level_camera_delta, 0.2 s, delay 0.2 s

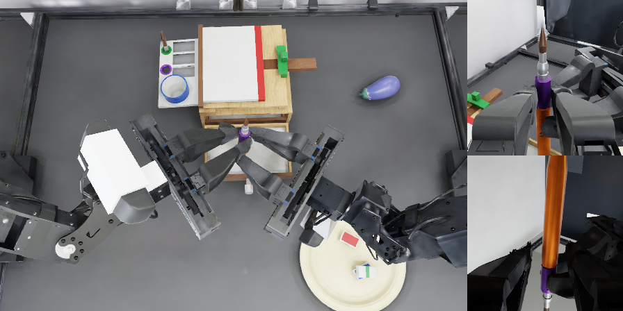R 8 438 151, -84 -1 53, -53 0 -85, 27. L 0 410 150, 83 9 54, 55 0 -84, 11. Camera 679, -1 95 30, 100 1 0

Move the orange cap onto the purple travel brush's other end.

R525502490500501499501 L500500500500500500489
